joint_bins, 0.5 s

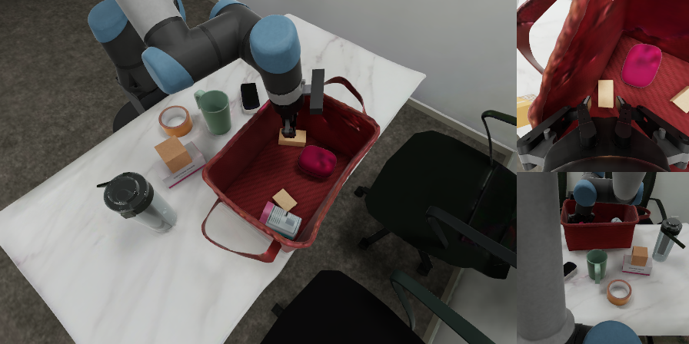R joints -187 -72 109 -128 -72 -41, 566 138 100, 4 31 -95, 56 -79 -23, 51. Camera 770 -222 603, -31 33 -89, 74 67 -1

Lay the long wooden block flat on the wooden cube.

129 136 132 115 128 129 152
